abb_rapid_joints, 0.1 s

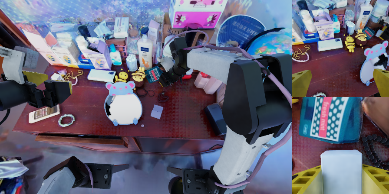R joints 16 120 86 -38 -9 -22, 436 -88 29, 25 23 -94, 64 -77 -1, 46. L joints 34 56 61 -57 42 33, 254 279 260, 76 -29 -58, -30 -95 8, 92. Camera 54 -3 556, 47 4 -88, 5 -100 -2
T_ROB_R: MoveAbsJ [16.3,119.8,85.8,-37.9,-8.6,-22.1], vmax, fine, tool0;
T_ROB_R: g_MoveTo 46.2;
T_ROB_L: MoveAbsJ [33.9,55.5,61.0,-56.6,41.5,33.5], vmax, fine, tool0;
T_ROB_L: g_MoveTo 92.4;

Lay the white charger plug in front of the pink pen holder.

T_ROB_R: MoveAbsJ [14.9,110.9,82.8,-42.5,-7.3,-19.2], vmax, fine, tool0;
T_ROB_R: g_MoveTo 35.8;
